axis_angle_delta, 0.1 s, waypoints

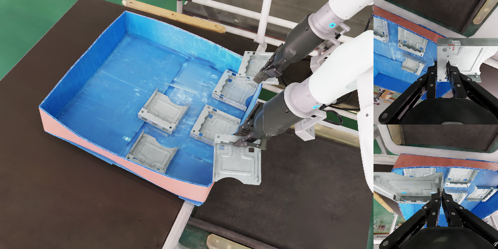R 568 -132 403, 48 8 -87, -10 99 3, 2. L 551 90 404, 47 -6 -88, -31 92 -22, 19. Camera 431 698 1239, 24 -57 -79, -92 -39 0

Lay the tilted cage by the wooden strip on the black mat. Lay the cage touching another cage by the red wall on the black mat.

right position: -5.5 -1.0 -0.2; rotation: -0.60 0.80 0.04 1.0; gripper: 0.0
left position: -5.0 0.8 -2.7; rotation: -0.26 0.44 0.86 14.0; gripper: 0.0
